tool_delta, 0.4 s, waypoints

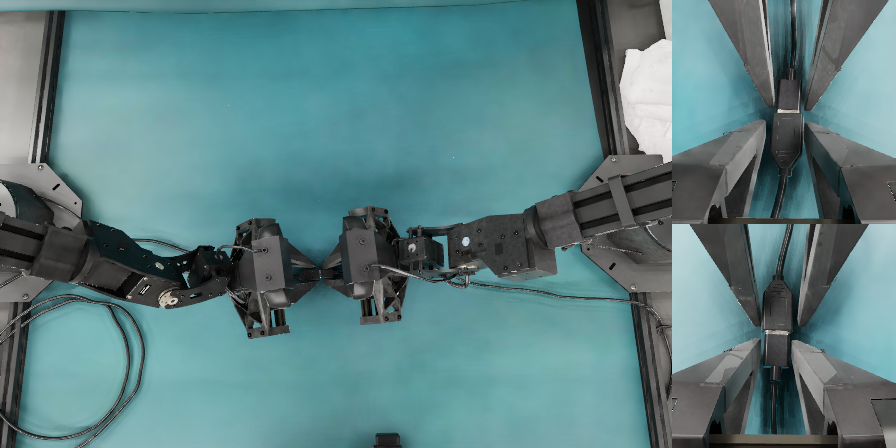R -6 654 60, -75 65 -7, -10 -1 99, 13. L -40 653 56, 73 68 10, 15 -2 -99, 17. Camera 676, 0 98 20, 100 0 0

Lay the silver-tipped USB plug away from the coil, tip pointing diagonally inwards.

R515501505500503501487 L516499506501504500483
